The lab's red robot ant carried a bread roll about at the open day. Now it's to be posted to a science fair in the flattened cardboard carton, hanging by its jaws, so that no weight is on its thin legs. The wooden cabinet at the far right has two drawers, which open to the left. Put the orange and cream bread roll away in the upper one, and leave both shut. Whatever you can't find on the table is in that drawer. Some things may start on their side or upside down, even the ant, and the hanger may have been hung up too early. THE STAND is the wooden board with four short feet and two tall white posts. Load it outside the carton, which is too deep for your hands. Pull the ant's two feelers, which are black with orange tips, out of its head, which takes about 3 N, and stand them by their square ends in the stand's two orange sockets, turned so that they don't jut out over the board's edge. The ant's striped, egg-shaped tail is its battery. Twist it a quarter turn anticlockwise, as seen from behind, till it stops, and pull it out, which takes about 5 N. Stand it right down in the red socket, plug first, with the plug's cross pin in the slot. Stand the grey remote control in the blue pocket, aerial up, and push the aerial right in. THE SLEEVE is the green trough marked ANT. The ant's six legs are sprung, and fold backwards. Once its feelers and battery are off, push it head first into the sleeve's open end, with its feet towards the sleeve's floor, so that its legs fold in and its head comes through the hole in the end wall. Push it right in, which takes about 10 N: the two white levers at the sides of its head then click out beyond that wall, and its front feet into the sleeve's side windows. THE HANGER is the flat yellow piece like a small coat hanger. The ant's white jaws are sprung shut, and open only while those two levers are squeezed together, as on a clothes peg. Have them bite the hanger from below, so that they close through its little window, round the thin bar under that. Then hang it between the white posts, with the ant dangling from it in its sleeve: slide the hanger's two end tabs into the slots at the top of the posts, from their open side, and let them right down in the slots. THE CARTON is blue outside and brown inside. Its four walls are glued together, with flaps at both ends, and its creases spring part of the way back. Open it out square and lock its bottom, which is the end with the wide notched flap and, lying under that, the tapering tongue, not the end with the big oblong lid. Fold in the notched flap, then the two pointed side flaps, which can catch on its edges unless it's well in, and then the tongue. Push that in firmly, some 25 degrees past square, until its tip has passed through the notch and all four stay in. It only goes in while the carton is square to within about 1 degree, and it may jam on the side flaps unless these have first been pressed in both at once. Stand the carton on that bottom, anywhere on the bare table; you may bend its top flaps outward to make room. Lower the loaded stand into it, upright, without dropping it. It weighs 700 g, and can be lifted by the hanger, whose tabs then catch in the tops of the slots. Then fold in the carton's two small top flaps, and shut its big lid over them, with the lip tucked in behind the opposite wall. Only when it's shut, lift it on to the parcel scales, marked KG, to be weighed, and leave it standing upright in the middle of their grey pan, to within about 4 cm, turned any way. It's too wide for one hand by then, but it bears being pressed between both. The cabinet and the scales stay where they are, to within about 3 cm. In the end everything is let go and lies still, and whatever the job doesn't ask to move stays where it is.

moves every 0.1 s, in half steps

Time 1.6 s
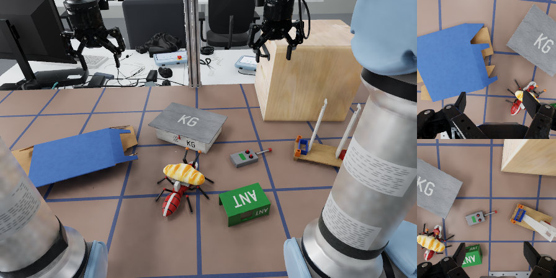C540 R546574423504600493600496507088 L423575417502600499599498512088

R501506549512496485460 L495508485497472497460
R499510600524492469460 L491514473496446494460
R499516647538488454460 L486522458493420491460
R498518678546486445490 L484524451491402490490
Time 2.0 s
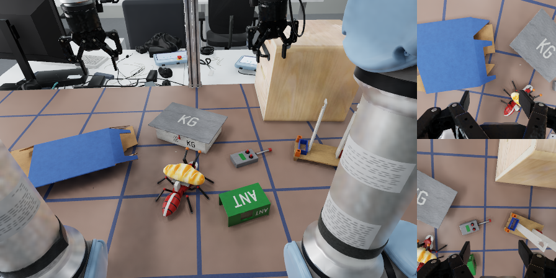C540 R547575430512599499599488509076 L422576415504600498597497525079

R497522693549484442460 L482528446491394490460
R497524699551484438474 L482528444491390490472
R496530701551484438488 L480530444491388490486
R496534701551484438487 L480530444491386490488
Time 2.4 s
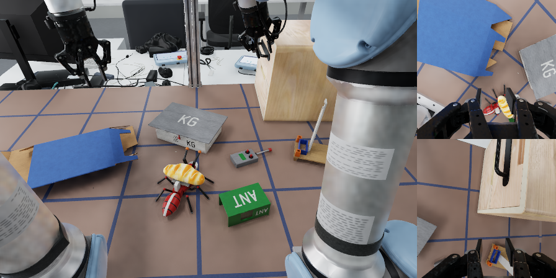C540 R547579457538590523591459510038 L420580408510599497572495569040

R495540699551484438500 L480530444490386488493
R495544699553484438500 L480530444490386488500
R493548696551484438500 L480530444490386488500
R494550694551484438500 L480530444490386488500
